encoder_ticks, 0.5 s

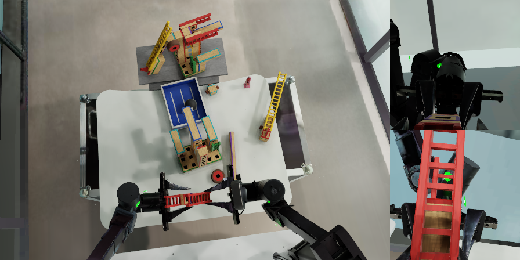R joints 24 85 24 70 -63 1, 218 -21 273, 2 100 7, 99 -3 11, 31. L joints -23 85 29 38 68 -157, 225 31 228, -3 -99 -12, 100 -4 9, 50. Camera 150 25 1200, 29 -4 -96, -13 -99 0
2325,3017,2324,2848,1336,2061,31,1792,3014,2377,2480,2821,261,50

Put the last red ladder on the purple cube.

2324,2991,2337,2801,1337,2067,15,1821,2998,2373,2444,2848,287,53
